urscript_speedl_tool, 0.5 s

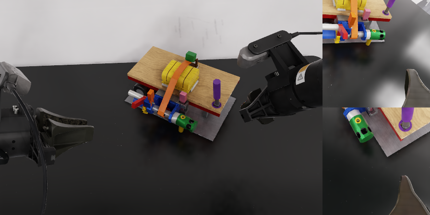R 157 379 301, -26 86 44, 87 1 49, 32. L -133 340 230, 77 50 40, 60 -36 -71, 22. Camera 567, -2 78 62, 100 3 0

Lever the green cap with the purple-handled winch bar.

speedl(in_tool([-0.044, -0.001, -0.029, 0.00, 0.00, 0.00]), a=5) # right
rq_move(169) # right
speedl(in_tool([0.000, 0.000, 0.000, 0.00, 0.00, 0.00]), a=5) # left
rq_move(198) # left
